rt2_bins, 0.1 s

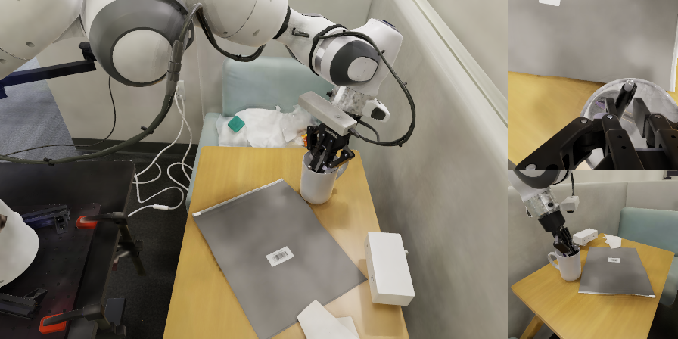R 633 215 106, -33 -19 -93, -52 85 1, 23. Camera 435 -380 713, 5 70 -71, 100 -8 0

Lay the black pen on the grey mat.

0 128 128 128 128 128 128 196
